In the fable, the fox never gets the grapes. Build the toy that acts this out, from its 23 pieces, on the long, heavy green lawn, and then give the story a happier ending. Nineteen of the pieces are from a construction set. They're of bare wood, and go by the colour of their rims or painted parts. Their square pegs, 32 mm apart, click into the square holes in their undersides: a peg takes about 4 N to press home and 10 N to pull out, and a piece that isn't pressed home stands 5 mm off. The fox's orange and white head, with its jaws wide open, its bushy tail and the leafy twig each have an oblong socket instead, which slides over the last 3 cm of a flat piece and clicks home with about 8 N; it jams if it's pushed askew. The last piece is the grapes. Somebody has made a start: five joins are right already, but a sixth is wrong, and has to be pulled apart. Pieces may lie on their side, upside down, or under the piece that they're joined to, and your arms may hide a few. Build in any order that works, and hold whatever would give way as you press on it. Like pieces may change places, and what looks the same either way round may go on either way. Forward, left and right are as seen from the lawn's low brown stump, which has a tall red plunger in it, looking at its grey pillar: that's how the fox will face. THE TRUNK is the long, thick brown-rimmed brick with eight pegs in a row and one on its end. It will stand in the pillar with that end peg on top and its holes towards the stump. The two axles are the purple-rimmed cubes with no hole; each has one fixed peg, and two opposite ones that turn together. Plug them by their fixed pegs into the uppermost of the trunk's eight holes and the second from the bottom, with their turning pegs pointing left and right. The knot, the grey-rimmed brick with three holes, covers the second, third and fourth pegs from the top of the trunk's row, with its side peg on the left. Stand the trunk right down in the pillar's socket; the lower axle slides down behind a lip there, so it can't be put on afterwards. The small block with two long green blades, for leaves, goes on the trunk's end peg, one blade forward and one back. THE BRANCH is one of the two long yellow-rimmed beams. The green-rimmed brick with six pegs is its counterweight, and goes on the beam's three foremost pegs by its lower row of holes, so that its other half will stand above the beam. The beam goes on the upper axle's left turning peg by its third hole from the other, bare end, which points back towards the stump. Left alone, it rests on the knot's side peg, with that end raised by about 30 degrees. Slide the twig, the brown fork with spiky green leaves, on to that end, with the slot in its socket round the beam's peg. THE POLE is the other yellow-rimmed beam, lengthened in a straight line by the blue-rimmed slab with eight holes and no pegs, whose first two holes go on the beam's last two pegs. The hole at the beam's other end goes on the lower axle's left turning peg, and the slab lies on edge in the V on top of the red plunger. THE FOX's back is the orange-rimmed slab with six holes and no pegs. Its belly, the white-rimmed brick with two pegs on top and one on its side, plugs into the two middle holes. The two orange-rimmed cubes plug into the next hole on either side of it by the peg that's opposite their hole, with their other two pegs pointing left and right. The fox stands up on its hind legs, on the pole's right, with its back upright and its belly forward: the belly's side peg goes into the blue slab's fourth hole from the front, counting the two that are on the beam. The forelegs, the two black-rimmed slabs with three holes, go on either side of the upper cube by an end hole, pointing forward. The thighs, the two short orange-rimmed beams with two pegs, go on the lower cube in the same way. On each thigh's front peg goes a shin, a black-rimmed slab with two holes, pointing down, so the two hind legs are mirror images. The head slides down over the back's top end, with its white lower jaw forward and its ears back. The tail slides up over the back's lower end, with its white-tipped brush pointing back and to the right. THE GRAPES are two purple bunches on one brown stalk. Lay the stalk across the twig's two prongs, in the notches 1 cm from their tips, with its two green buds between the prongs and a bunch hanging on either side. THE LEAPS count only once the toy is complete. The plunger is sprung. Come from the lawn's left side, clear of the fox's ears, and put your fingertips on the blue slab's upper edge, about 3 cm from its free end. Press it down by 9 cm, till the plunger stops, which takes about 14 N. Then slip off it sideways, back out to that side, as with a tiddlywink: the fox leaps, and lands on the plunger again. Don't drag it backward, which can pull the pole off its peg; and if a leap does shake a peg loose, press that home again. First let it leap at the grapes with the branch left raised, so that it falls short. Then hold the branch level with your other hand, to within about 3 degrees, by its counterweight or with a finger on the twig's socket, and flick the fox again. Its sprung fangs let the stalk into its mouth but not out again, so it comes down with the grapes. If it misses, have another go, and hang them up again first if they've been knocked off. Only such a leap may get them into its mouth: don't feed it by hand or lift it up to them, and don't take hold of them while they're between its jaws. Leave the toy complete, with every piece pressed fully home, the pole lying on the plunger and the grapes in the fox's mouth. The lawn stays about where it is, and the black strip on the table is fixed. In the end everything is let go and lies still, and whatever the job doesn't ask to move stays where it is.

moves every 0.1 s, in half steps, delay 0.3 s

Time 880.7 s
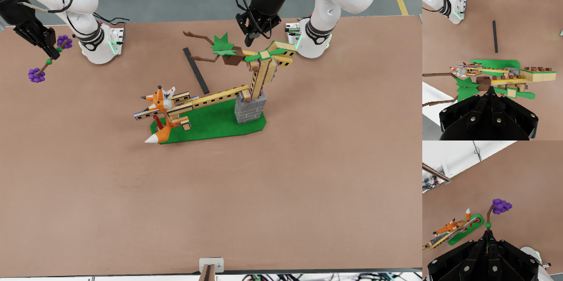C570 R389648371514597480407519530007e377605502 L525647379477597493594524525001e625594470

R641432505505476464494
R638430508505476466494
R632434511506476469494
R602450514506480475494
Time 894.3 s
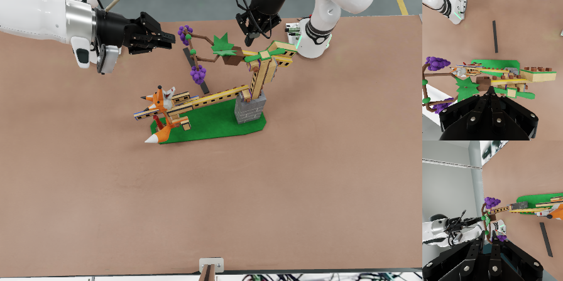C570 R474631367583552519446584505022e368595464 L525647380477597493594524525001e625594470

R410532557536544515500
R412536554535544513479
R415542551535544513479
R414546548535544513480
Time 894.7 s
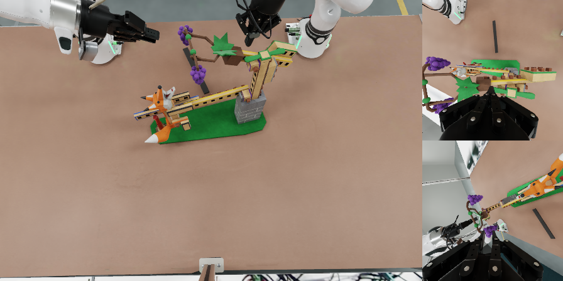C570 R463634374582556513443576531022e367596479 L525647380477597493594524525001e625594470

R415550547534544515500
R418554543531544516500
R420558540531544516500
R423562537530546517500
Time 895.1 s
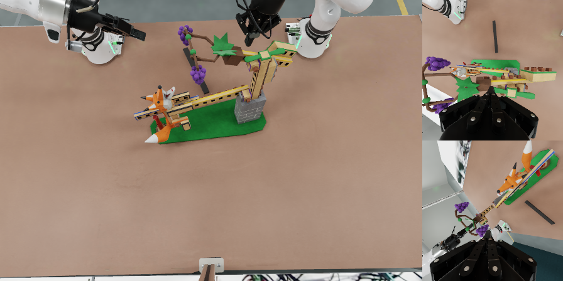C570 R453639378580559507448564556000e368599491 L525647380477597493594524525001e625594470

R425566534530546517500
R430568527528548516500
R433570523527550518500
R438572516524550518500
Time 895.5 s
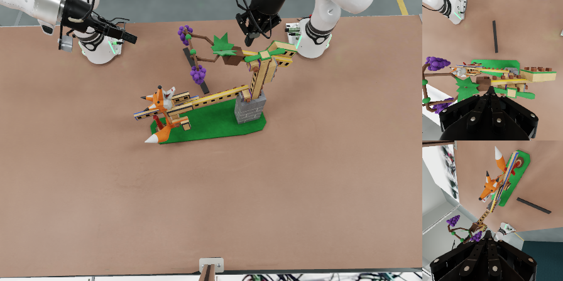C570 R444647382578563502458550576000e370602500 L525647380477597493594524525001e625594470

R440572513524550518500
R444572508522552517500
R445570504522552517500
R450570500521554516500e525546554
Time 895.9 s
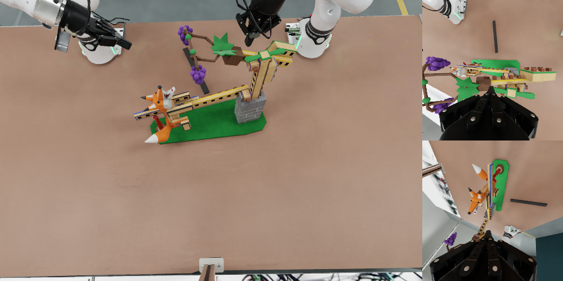C570 R437656384573568496474534591000e373607507 L525647380477597493594524525001e625594470

R454568495521554516500
R459566492519554514500
R463564490518554513500
R468562483518554513500
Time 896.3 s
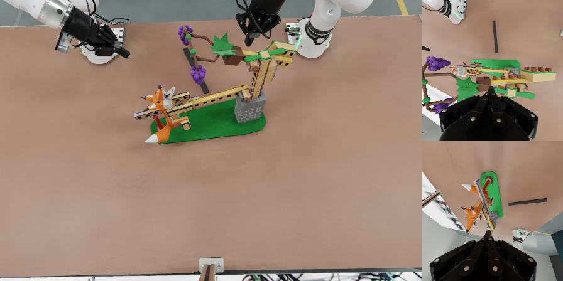C570 R433666383567573489495519598000e377610511 L525647380477597493594524525001e625594470

R470558480516554512500
R476554475513556510500
R480552473512556507500
R483550470511556506500
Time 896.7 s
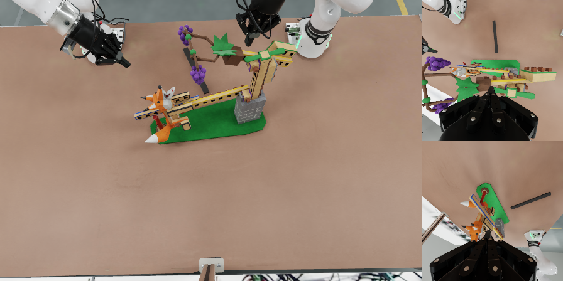C570 R430675381559579483519507598000e381613513 L525647380477597493594524525001e625594470

R484550468511556506500
R486548465509558504500
R489548462509558504500
R493546460509556504500
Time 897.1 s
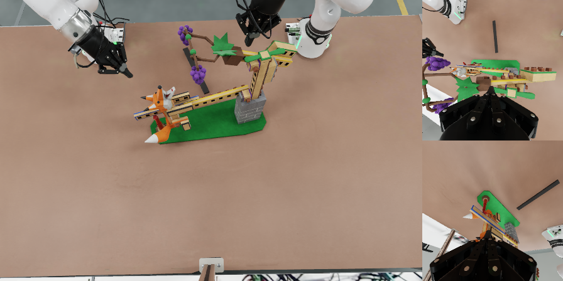C570 R430684377550584476544499590000e386615512 L525647380477597493594524525001e625594470

R495542456508556503500
R501540451506556502500
R507540448504554501500
R503526460503538500500
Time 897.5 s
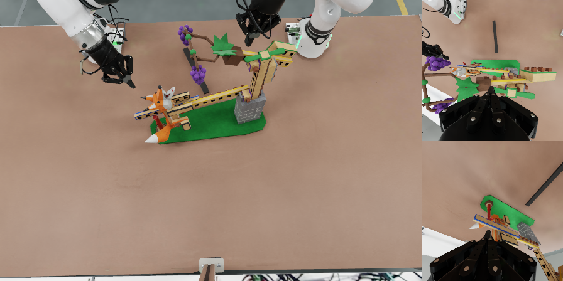C570 R430693372539587470568495574000e394617510 L525647380477597493594524525001e625594470

R504522461501524498500
R503516462500512497500
R505516464498508496500
R505516466498506496500
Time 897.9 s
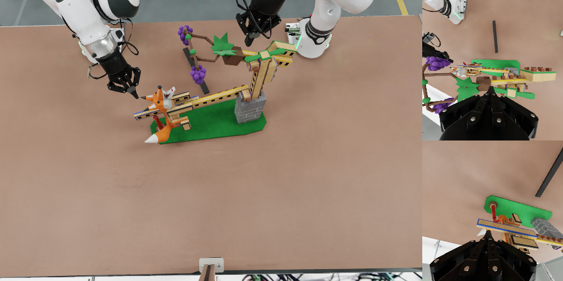C570 R431701367529589465583495555000e401619507 L525647380477597493594524525001e625594470

R504512471
R504508475
R502504477
R501504478
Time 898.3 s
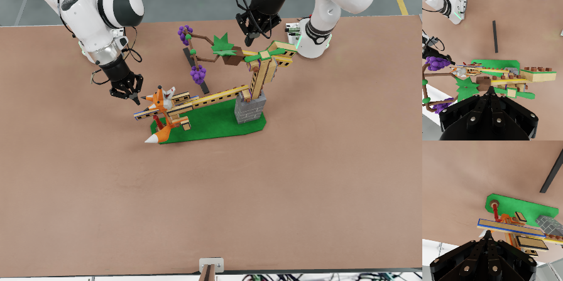C570 R432705363528589464585494552000e404618502 L525647380477597493594524525001e625594470

R500504477
R500504477
R497500480
R496496485e494488485
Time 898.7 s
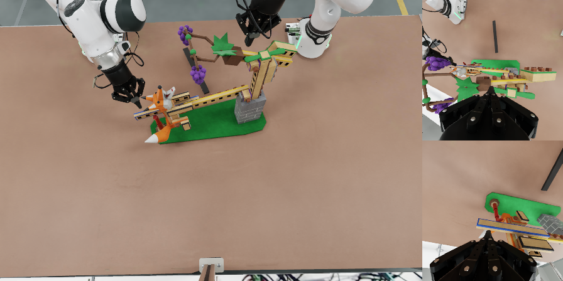C570 R433707361528589465586493551000e405617498 L525647380477597493594524525001e625594470

R497492488e492490491
R496492489
R496492492
R493492492
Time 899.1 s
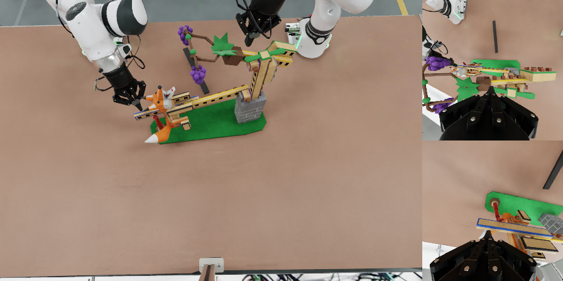C570 R434708359528589465586493550000e406616496 L525647380477597493594524525001e625594470

R493492492
R492492494
R492492494
R492492494
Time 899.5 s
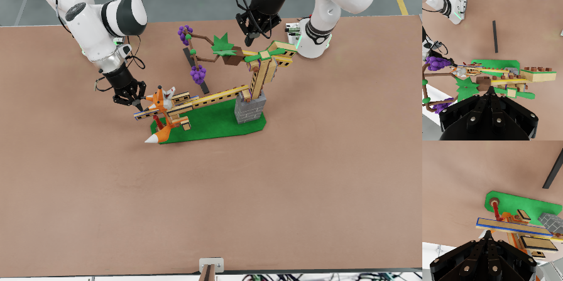C570 R434708359528589465586493550000e405615495 L525647380477597493594524525001e625594470

R492492494
R492492494
R494494495
R494496498
R496496499
R497498500
R497498500
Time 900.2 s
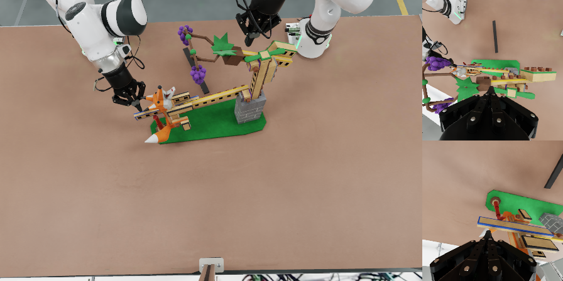C570 R433708358528589463586494551000e405615495 L525647380477597493594524525001e625594470

hold
hold
R497498500
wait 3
R498502503
R499502504
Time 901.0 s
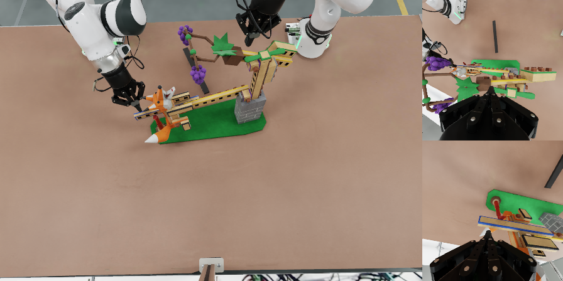C570 R433707358528588463586494551000e405615495 L525647380477597493594524525001e625594470

R499502504
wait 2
Re518520513
Re536542522
R499500504e554564531
R493500502e571588538
R487498498497502508500e585606541
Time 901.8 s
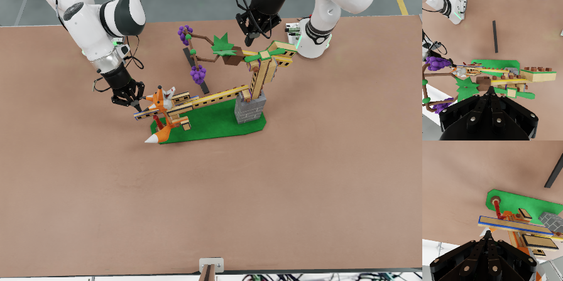C570 R433707358530588463585493551000e405615495 L525647380477597493594524525001e625594470

R485500494497502510500
R483502492496504512500
R486504492497504510500
R491504496498504509500
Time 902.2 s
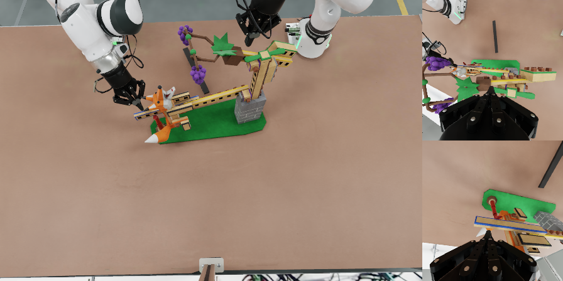C570 R435707359534587465584489553000e409620497 L525647380477597493594524525001e625594470

R491504496500504507500
R492506497501504506500
R492506497501504506500
R492506497501504506500
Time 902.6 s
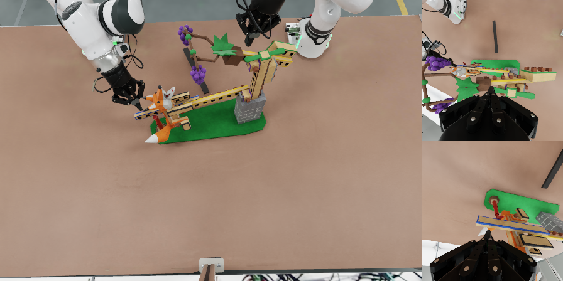C570 R434707358531588463585492553000e413625500 L525647380477597493594524525001e625594470

R492506497501504506500
R492506497501504506500
R492504494501504506500
R493500492498504506500
R498496493
R502494497
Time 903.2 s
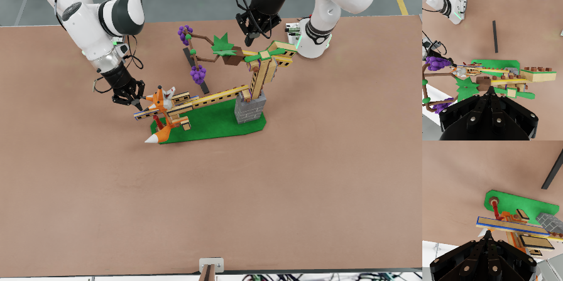C570 R433707359531588464585492553000e414626500 L525647380477597493594524525001e625594470

R504494498
R506494499
R506496499
R506496499
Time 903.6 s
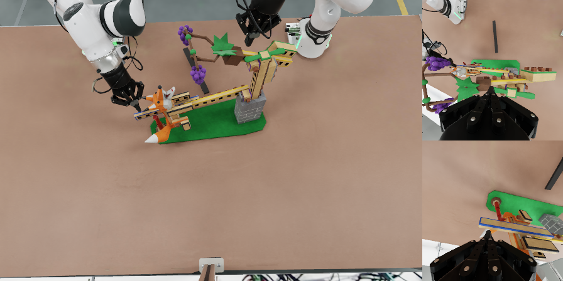C570 R432708358529589463585494552000e416628500 L525647380477597493594524525001e625594470

R506496499
R506496499
R506496499
R506496499
R503496500
hold
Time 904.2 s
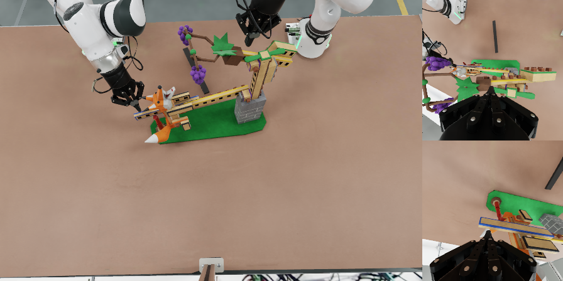C570 R432708358529589463585494552000e416629500 L525647380477597493594524525001e625594470

hold
hold
hold
hold
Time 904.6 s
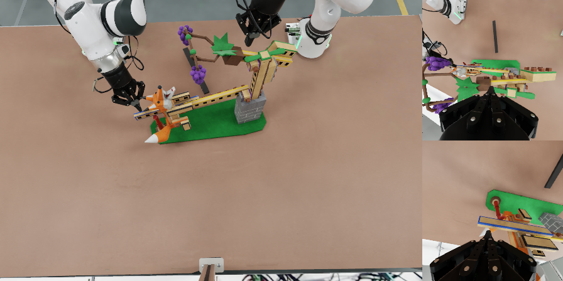C570 R433707358529588463586494551000e416629501 L525647380477597493594524525001e625594470

R498510496
R500518493
R501526488
R503528482
R501534486500498500500
R499540492501496498500
R500550497504496495500
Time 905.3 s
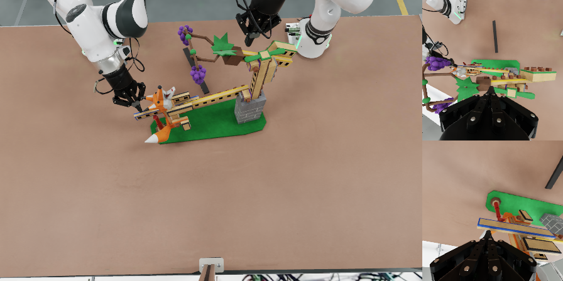C570 R433710358528589464586494551000e417630500 L525647379477597493594524525001e625594470

R499560502506494492500
R498584509511494488500
R498602516514494488500
R499612522518494486500
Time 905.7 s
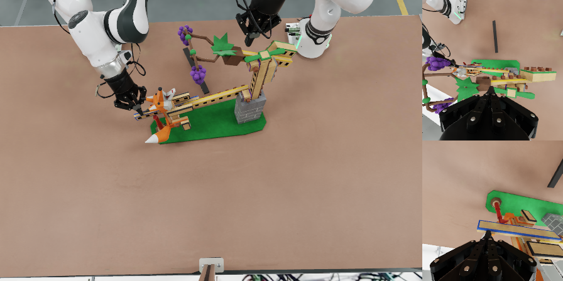C570 R433713356529589464586492550000e419630497 L525647379477597493594524525001e625594470

R498614526520494487500
R497610528520494487500
R496606529518492489500
R494598531516492492500
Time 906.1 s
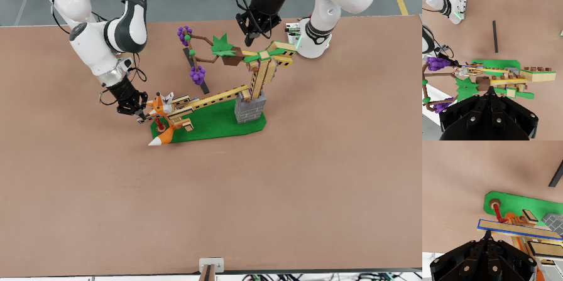C570 R434722356534588466586486549000e421630492 L525647379477597493594524525001e625594470

R493590532515492494500
R489574532513494500500
R487562530510494503500
R486554529508494503500
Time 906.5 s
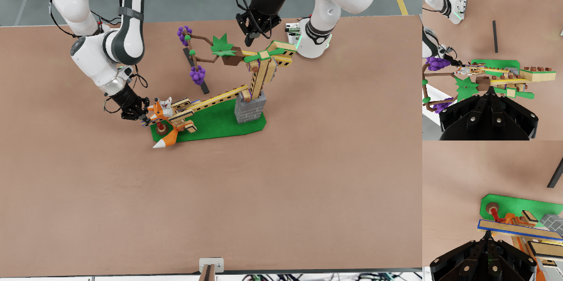C570 R435731356540587471584477548000e422628485 L525647379477597493594524525001e625594470

R484550531506494505500
R479556559506494505500
R470562587505494504500
R466566609505494504500
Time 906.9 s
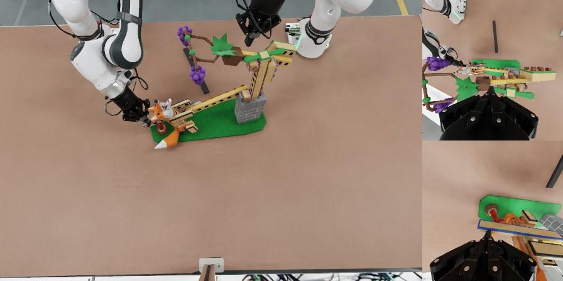C570 R435733356542586472584474548000e422627483 L525647379477597493594524525001e625594470

R457568635507492508500
R461568633511490508500
R469568622514490508500
R472564628512490507500
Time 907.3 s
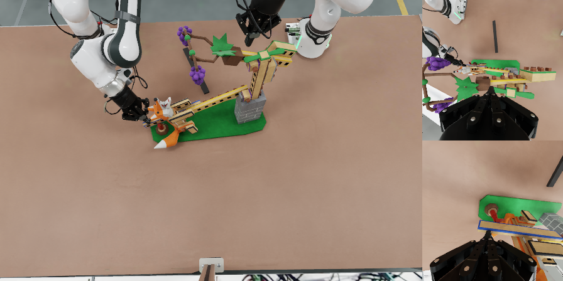C570 R434733357544584469584474547000e421627485 L525647379477597493594524525001e625594470

R478544616508492503500
R481502606503494500500
R479474602501494498500
R486434569496496502500
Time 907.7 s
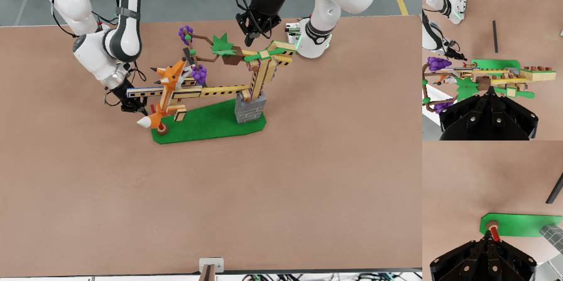C570 R429741371540588473584475548000e418626493 L525647379477597493594524525001e625594470

R489412542493498510500
R492400517489498514500
R494398501487498518500e438514576
R489406494487500518500e454526568
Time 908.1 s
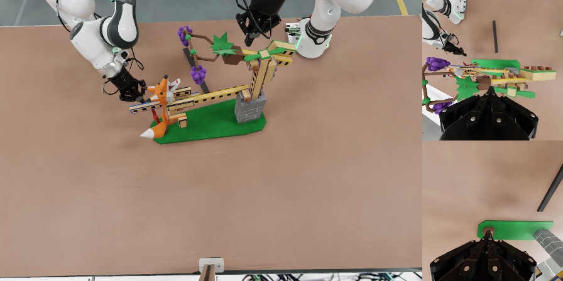C570 R427736381541587473583476549000e409625504 L525647379477597493594524525001e625594470

R489412492487500518500
R490424493490500517500
R492434497492498514500
R493448500495498514500
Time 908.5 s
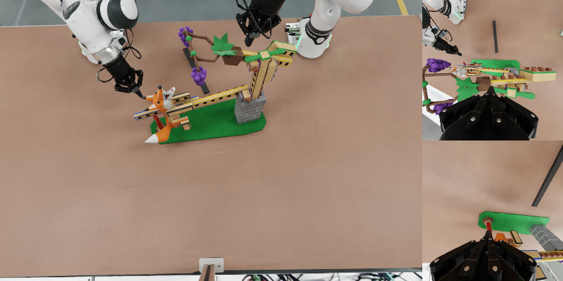C570 R428720380536588468585483551000e401625514 L525647379477597493594524525001e625594470

R493456502496498512500
R492474507498498509500
R493490510501498506500
R490500513
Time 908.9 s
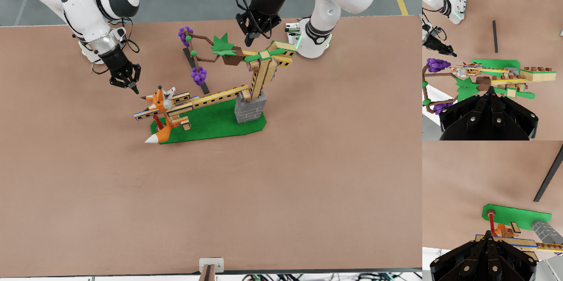C570 R428709378531588463586491551000e400630519 L525647379477597493594524525001e625594470

R490506513504498505500
R490506513504498505500
R492506514
R492506514
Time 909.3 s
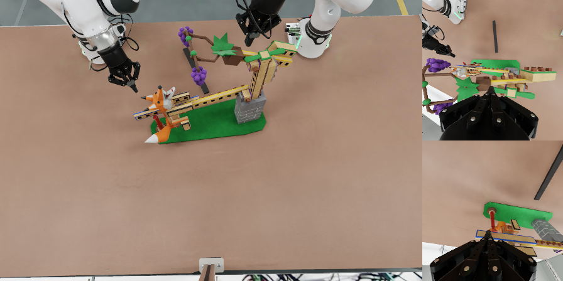C570 R428706377530587462586493551000e400632521 L525647379477597493594524525001e625594470

R492506514
R493506512
R493506512
R496506512
R494506511
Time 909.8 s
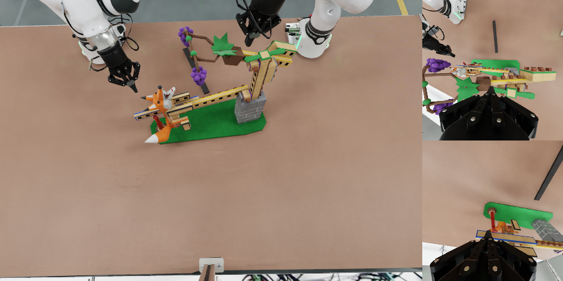C570 R428706377529588462586493551000e400632521 L525647379477597493594524525001e625594470

R494506511
R494506511
R494506511
R494506511
R496506509
R497506508
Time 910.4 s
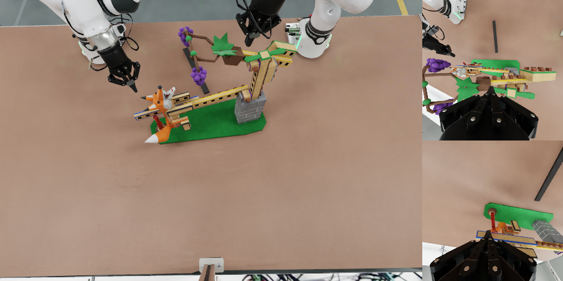C570 R428706377529588462586494551000e400632521 L525647379477597493594524525001e625594470

R496506505
R496504502
R497504500
R497504500
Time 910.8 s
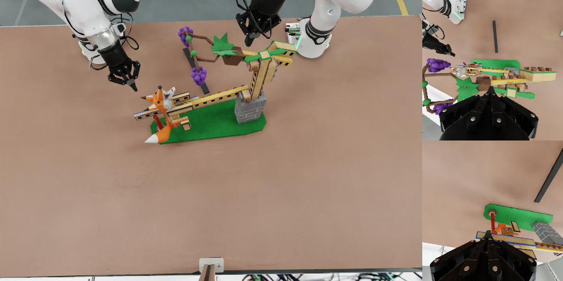C570 R427706379528588463586494551000e399632522 L525647379477597493594524525001e625594470

R497504500
R497504500
R497504500
R497504500
R499504502
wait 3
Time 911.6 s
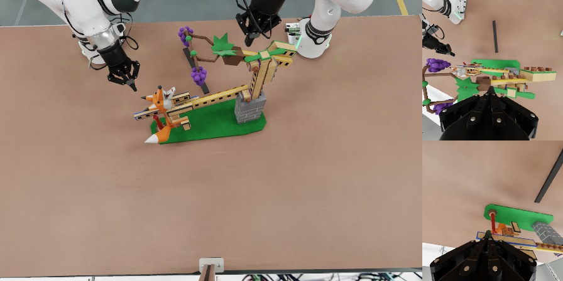C570 R427706379528588463586494551000e399632522 L525647379477597493594524525001e625594470

hold
R506502489 L496508499
R508502479 L490516497
R513504462 L484526495
R518502446 L479534492
R522502424 L477532490
R524504411 L479528492502500501500
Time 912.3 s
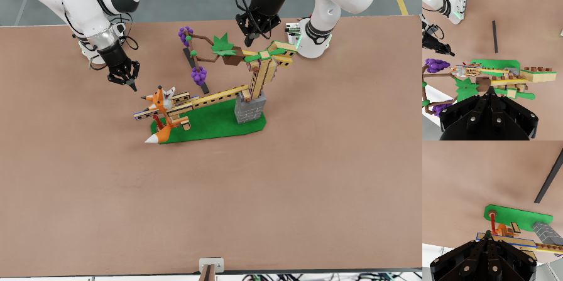C570 R427707379528589463586494551000e399631521 L525648380477597493594524525001e625594470

R528504406 L484518495502500497500
R529504407 L487510498505500494500
R529504414497496498500 L487504498506500489500
R529502424497494498500 L488502496505498484500
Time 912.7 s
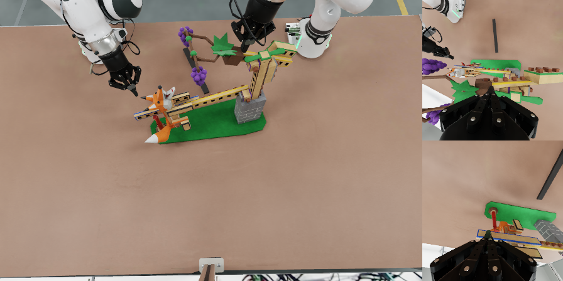C570 R428707372527589463586494550000e403627514 L523653379478597493594523525001e623594468

R525502439497494498500 L486502495506498479500
R524502448495496496500 L485502494508498476500
R519500462495496496500 L482504494509498474500
R514500471495496496500 L483504492509498474500
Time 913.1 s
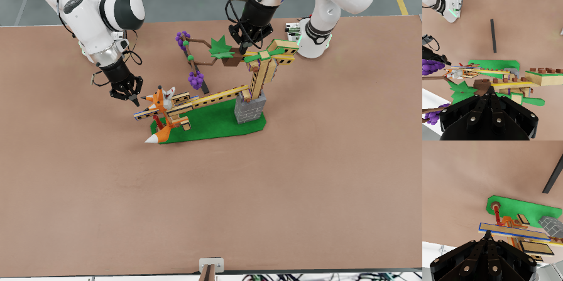C570 R431708363527589464586494550000e408623504 L522655379482598495595519525001e620594466

R514500475497496498500 L483506492509498474500
R512500477495496496500 L483506492509498474500
R511500478495496496500 L485504494509498474500
R510500477 L486504492508498473500
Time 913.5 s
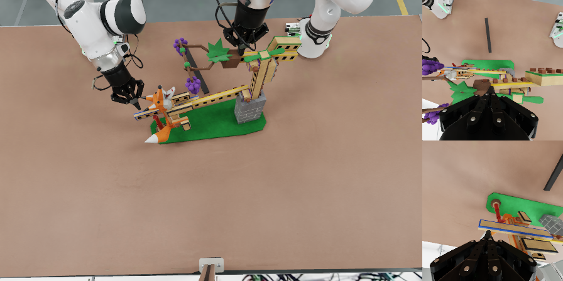C570 R432708360527589464586494550000e409621500 L521656379493600498597507525001e614595461

R510500477 L488504493508498473500
R510500477 L486504495508498473500
R510500477 L486502495508498476500
R510500477 L489502494510498477500
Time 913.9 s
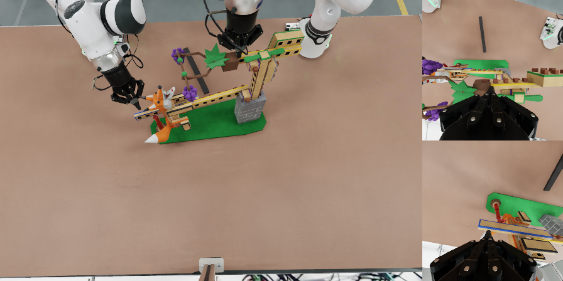C570 R432708360527589464586494551000e409621500 L520658378505600501597495525001e606597456

R510500480 L489500494507498480500
R508500486 L491500496506498485500
R506498492 L492496497506498489500
R505498496 L494494498503498492500
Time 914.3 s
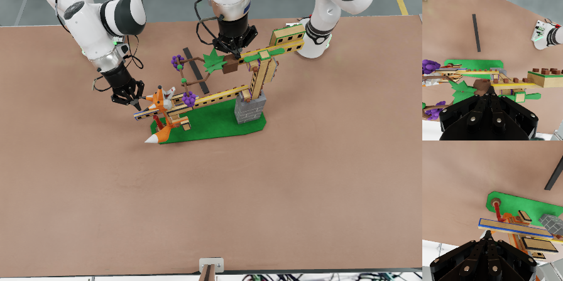C570 R432708359528589464586494551000e410621499 L519659378515599504596484525001e599600451

R506498499 L498492499
R504498501 L500490500
L500492503
L500492503
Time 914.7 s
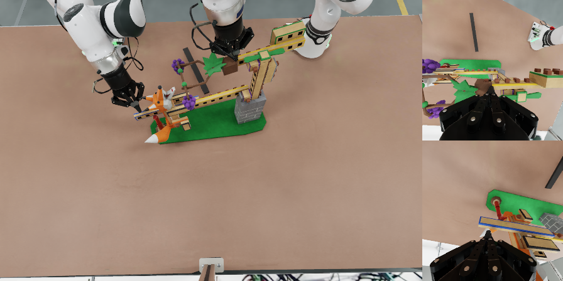C570 R433708357529588463585494552000e410621497 L518660377521598506594478525001e595603448

L500494503
L500494503
L500494503
L500494503
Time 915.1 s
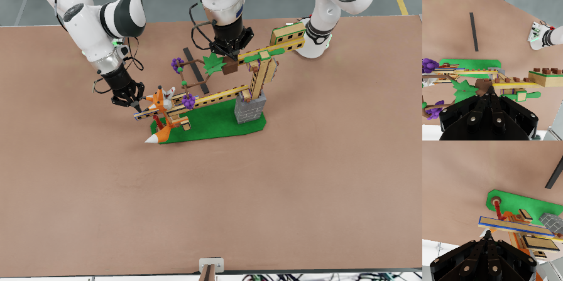C570 R433708357529588463585494552000e410621497 L518660377521598505594478525001e594603448

L500494503
L500494500
hold
hold
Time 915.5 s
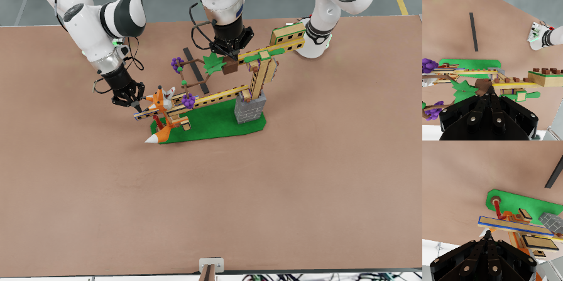C570 R433708357529588463585493552000e410621497 L518660377521598505594478525001e594603448

hold
hold
hold
hold
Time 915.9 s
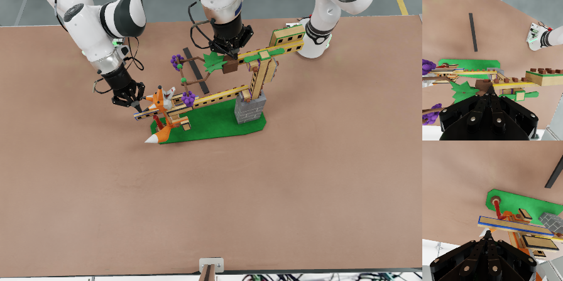C570 R433708357529588463585493552000e410621497 L518659378523597506594477526001e593603447

hold
hold
hold
hold
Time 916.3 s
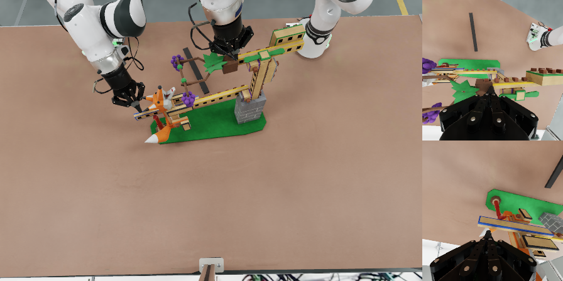C570 R433708357529588463585493552000e411621497 L518659377523597506594477526001e593603447

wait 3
R498508496
R499516492
R499524492
R497528488500500503500
R492540491504500501500
R488548496507500500500
R488558499511500496500
